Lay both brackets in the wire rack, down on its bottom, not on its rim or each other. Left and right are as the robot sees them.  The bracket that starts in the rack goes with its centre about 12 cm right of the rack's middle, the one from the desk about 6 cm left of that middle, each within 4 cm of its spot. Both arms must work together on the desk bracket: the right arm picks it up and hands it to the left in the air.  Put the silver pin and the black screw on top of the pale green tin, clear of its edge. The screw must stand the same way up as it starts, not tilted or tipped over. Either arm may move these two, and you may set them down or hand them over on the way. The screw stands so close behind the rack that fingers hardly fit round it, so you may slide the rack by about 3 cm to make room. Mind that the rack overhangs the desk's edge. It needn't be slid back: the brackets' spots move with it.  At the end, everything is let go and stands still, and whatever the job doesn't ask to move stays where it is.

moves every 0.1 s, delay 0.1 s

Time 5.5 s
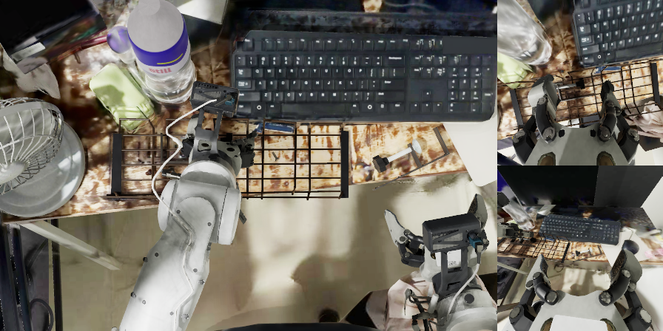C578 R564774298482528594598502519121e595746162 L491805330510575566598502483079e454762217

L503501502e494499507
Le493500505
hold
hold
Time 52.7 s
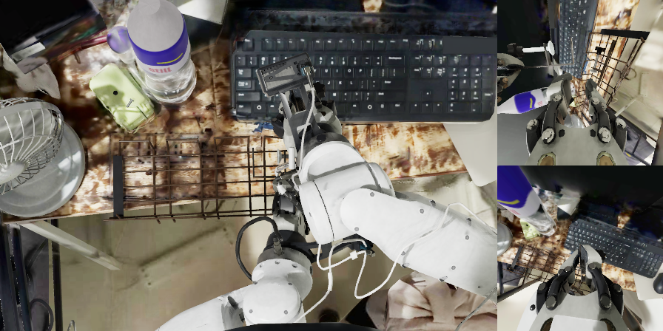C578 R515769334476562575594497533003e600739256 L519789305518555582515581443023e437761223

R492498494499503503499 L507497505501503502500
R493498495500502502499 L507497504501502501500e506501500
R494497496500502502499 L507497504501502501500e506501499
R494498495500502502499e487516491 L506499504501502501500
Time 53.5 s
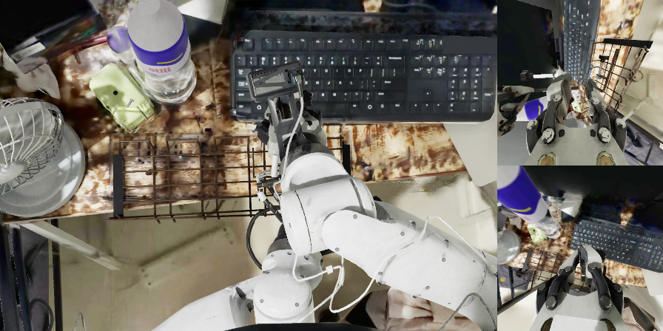C578 R510767331478561576596502527003e592747252 L523787308522553582509583444023e440761225

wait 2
L502504507
L504508512500499500500
L503508513
L503505512
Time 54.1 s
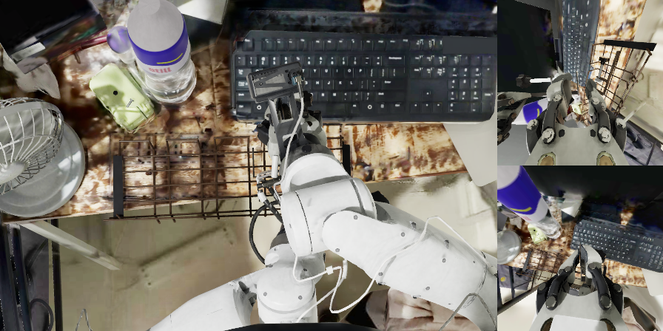C578 R510767331477561576596502527003e592748252 L525790311521553582509583444023e441760227

L501503510501498500500
L501503508
L501503507
L501503507
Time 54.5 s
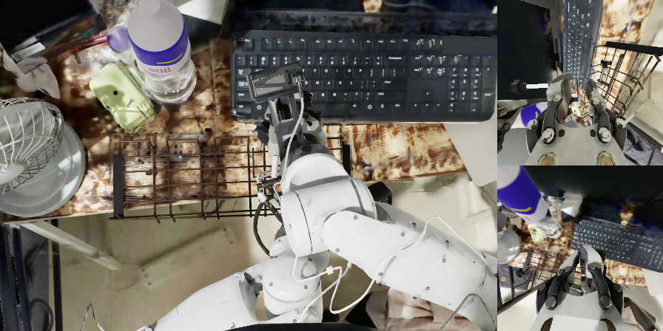C578 R510767331477561576596502527003e592748252 L525791314520553583509583445023e443760228

L501502507
L501502506
L500501504
L500500502
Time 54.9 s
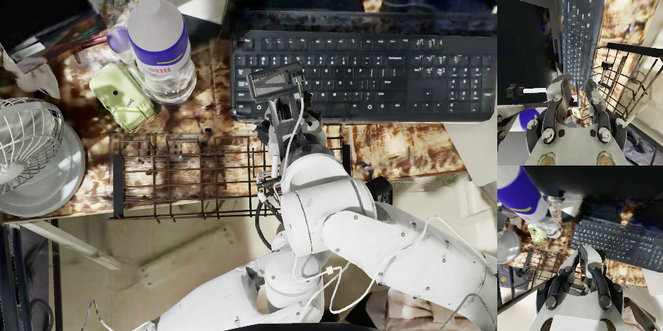C578 R510767331477561576596502527003e592748252 L526793316520553583509583445023e444759229

L500499501500500500477
L500499501500500500477
L500499501500500500488
hold
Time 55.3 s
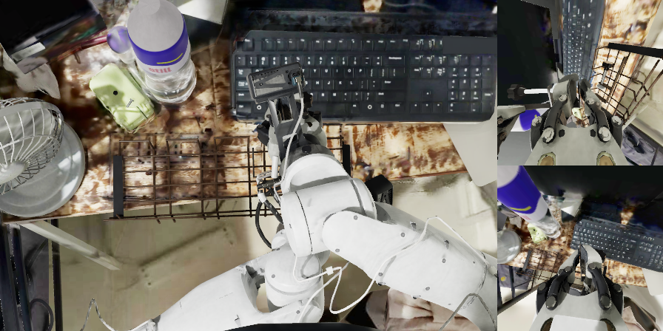C578 R510767331477561576596502527003e592748252 L526793317520552583509583445003e444759229

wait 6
R500500500500500500514
R500500500500500500513
R500500500500500500509
hold
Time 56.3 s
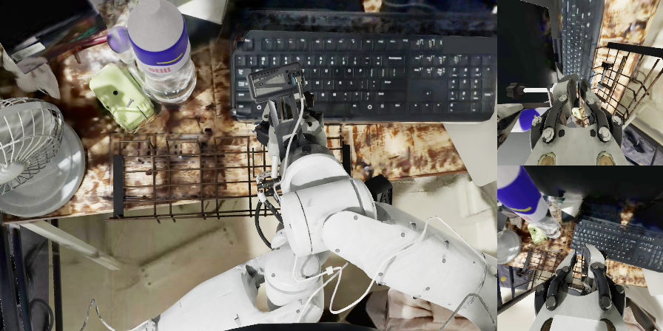C578 R510767331477561576596503527014e592748252 L526793317520553583509583445003e445759229

hold
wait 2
R503491489
R507482477
R510480487e506502494 L494507499497493495499
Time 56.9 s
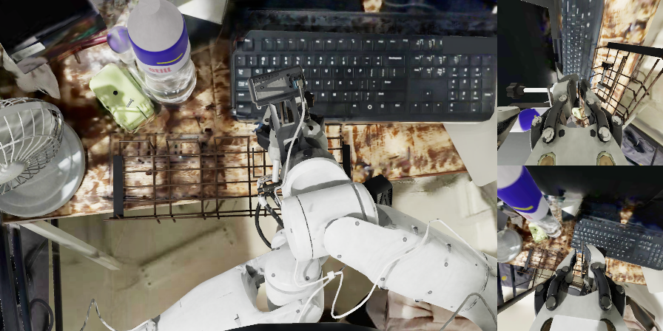C578 R511765328478561576596503526014e593747252 L526793317520553583509583445003e445759229

R512484502e502506492 L487515498495487490499
R515488507 L484519497493485489499
R514489506 L483518496492485490499
R516490505 L485514497493485489498
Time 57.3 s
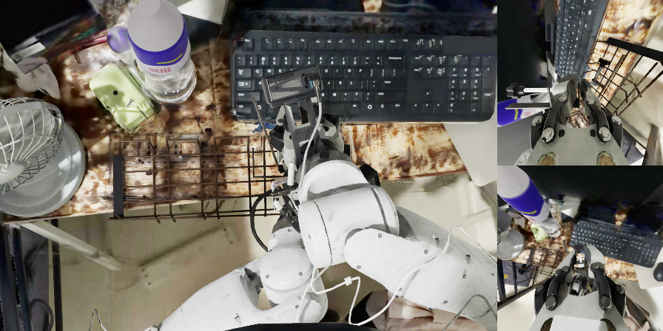C578 R516758327477560576596503527014e595747250 L521798316513556582529577442003e447761225

R516489505e505502494 L485513497493485489499
R517490504e505503493 L485512497492485489499
R516493503 L485510497493485489498
R516495502 L485508498493485489498
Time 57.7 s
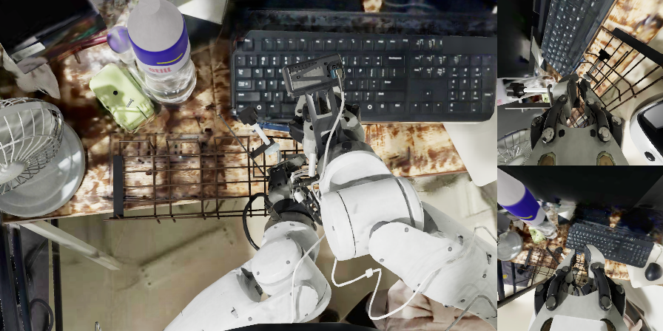C578 R522753329477560577596502527014e598747249 L516802316505563577552564444003e450762221

R517495502 L485508497493485489499
R518495500 L485506499493485489498
R518496500 L486506499493485489499
R518496500 L485504501493485489499
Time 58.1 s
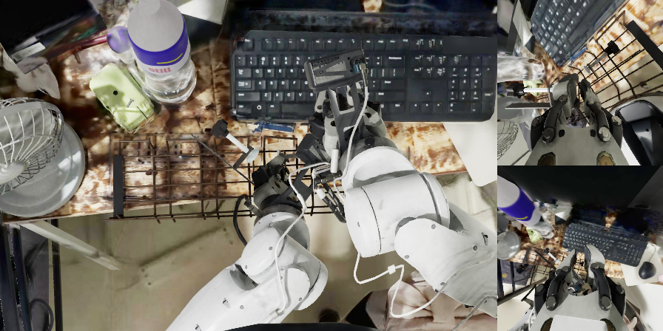C578 R529750329477560576596503527014e603746246 L509805315499571570575547453003e454762218

R518497500 L485504501493485488498
R518497500 L485505502494484489499
R518498499 L484506502493484489499
R518498499 L485507503493485489498
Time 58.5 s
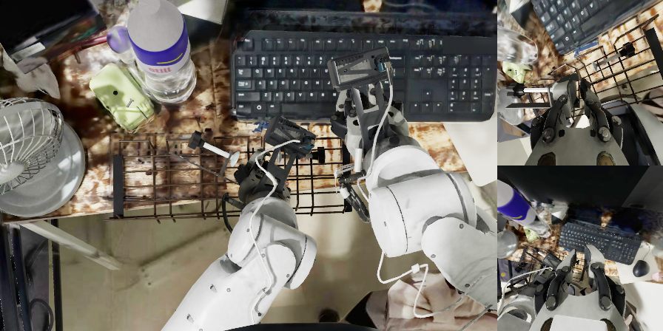C578 R535749329477560576596503527014e607744244 L504806316497577564588532466003e457762217

R518498499 L483507505493485489499
R519498499e517491491 L483509506493485489499
R518498498e518490491 L482509509493485489498
R518498499 L483510510494485489499e496497514
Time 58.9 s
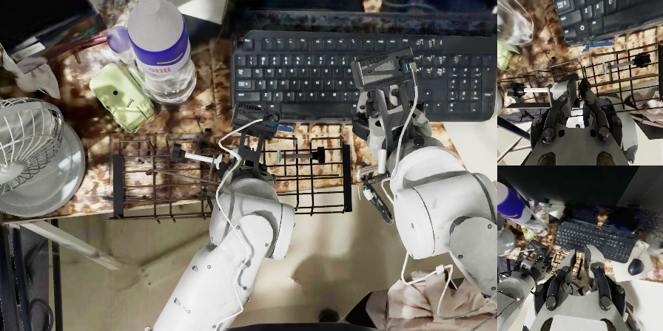C578 R541748329477560576596503527014e612742240 L498809318497584554597515483003e459761218

R516499499 L484509510495487491499e492497515
R512500499 L486507509496492495499
R506501499 L492509505498496498499
R502501499 L497510501
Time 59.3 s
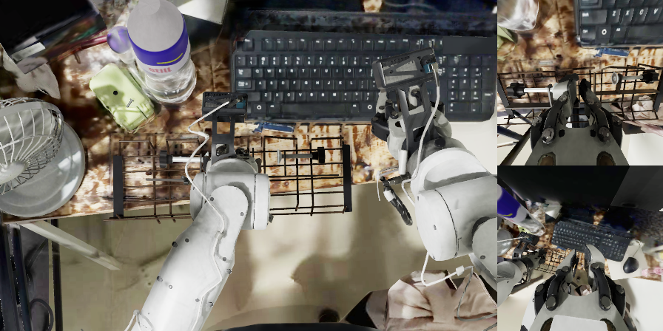C578 R547747328477560576596502527014e616740237 L493812322498588548600503498003e459760223

Re505494500 L500510499
Re505493500 L500509500e490501504
L500509499e488500505
L497507501
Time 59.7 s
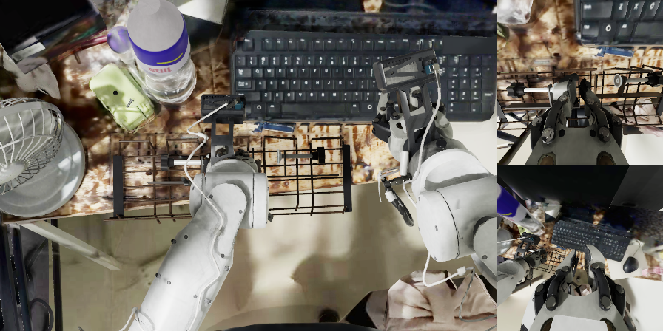C578 R547747328477561576596502527014e617739237 L494816322499588547600502499003e458760223

L499507501
L499506500
L499503500
hold
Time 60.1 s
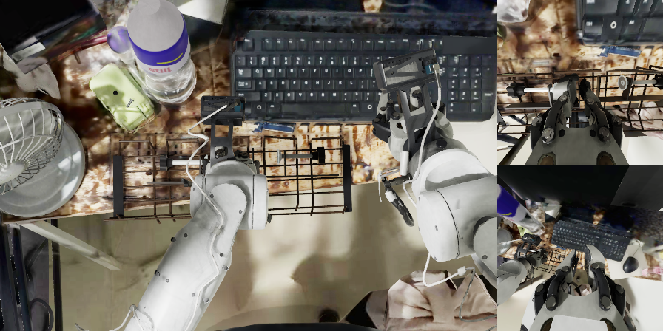C578 R547747328477561576596502527014e617739237 L493818322498588548600503498003e456760224

hold
hold
L500501500500500499515
L500501500500500500515
L499501500500500500511
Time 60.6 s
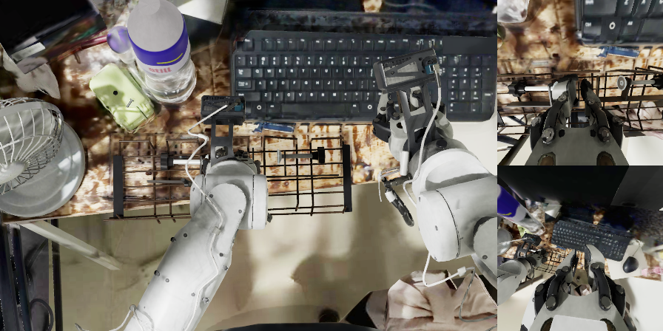C578 R547747328477561576596502527014e617739237 L493818322499588548600502498014e456760224

hold
hold
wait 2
L499491495
L500481490
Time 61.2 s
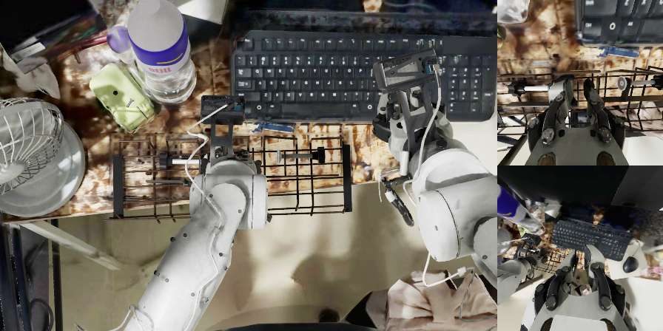C578 R547747328477561576596502527014e617739237 L493818322499588548600502499016e456760224

L501469488
L502463486
L502457485
L502454483
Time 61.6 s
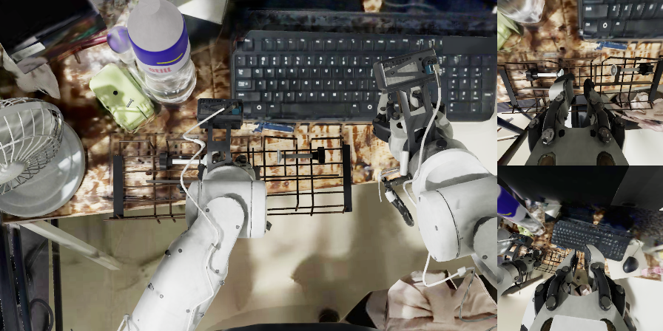C578 R547747328477561576596502527014e617739237 L493803316498588547600503499016e454761221

L502471490
L502490498
hold
hold
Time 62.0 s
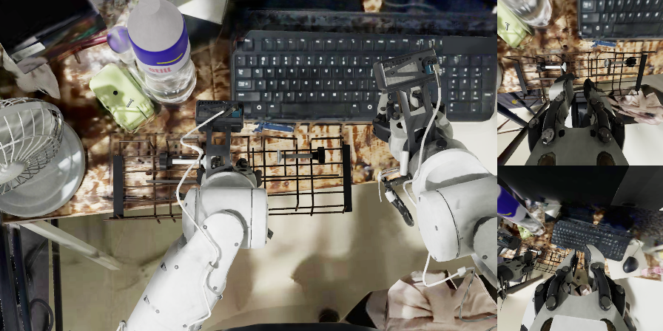C578 R547747328477561576596502527014e617739237 L493796314499588548600502498016e453762221

hold
hold
hold
hold
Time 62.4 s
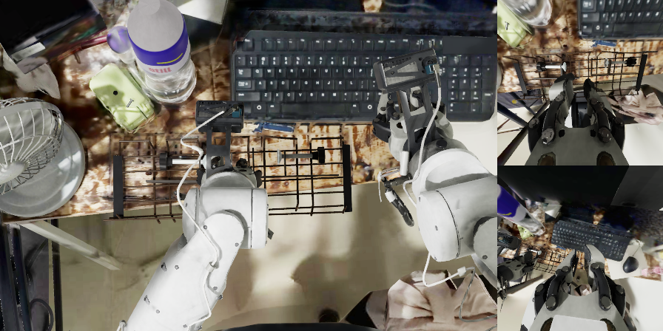C578 R547747328477561576596502527014e617739237 L493796313499588548600502498016e453762221

hold
hold
hold
hold
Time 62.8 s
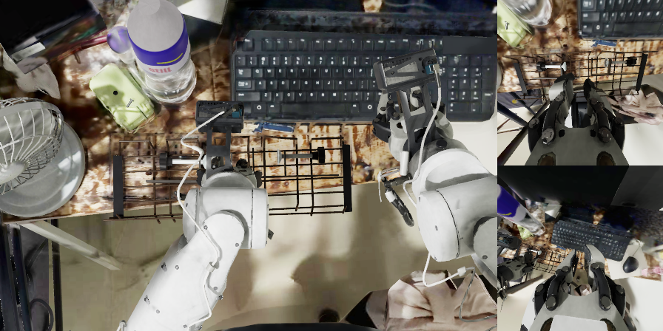C578 R547747328477561576596502527014e617739237 L493796313499588548600502498016e453762221

hold
hold
hold
hold
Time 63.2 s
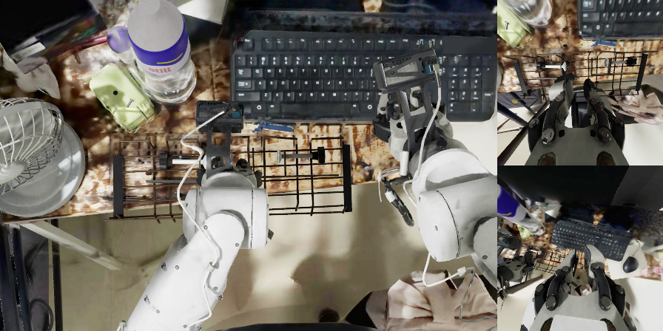C578 R547747328477561576596502527014e617739237 L493796313499588548600502498016e453762221

done
